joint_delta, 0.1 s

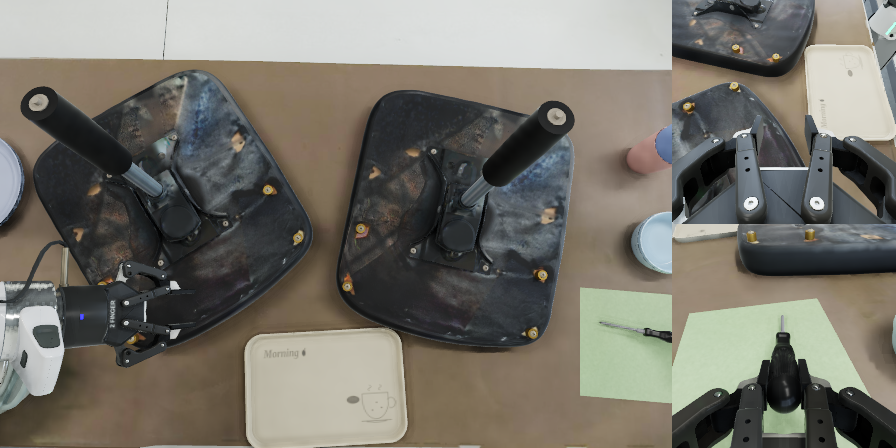R joints -57 25 -2 -115 41 85 -151, 366 -656 50, 20 87 -45, 97 -24 -3, 26. L joints -31 -26 21 -143 -44 120 101, 422 224 231, 5 -73 -68, -100 -7 0, 45. Camera 450 15 874, 15 -1 -99, 1 -100 1

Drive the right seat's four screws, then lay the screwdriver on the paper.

R485539523545479505487474 L500500500500500500500499
